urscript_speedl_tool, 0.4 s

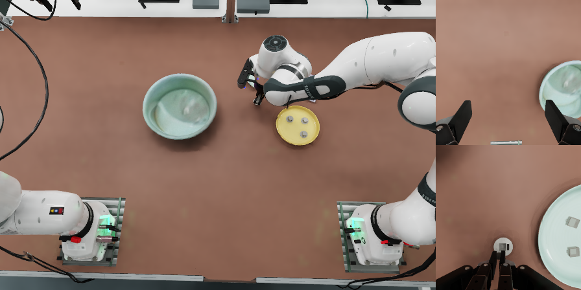R 170 994 557, 0 100 1, 39 -1 92, 10. L -480 621 671, 5 100 3, 100 -5 0, 89. Camera 1038, -1 94 33, 100 1 0

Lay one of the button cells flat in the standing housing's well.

speedl(in_tool([0.000, -0.002, 0.010, 0.00, 0.00, 0.00]), a=5) # right
rq_move(254) # right
speedl(in_tool([0.000, 0.000, 0.000, 0.00, 0.00, 0.00]), a=5) # left
rq_move(0) # left
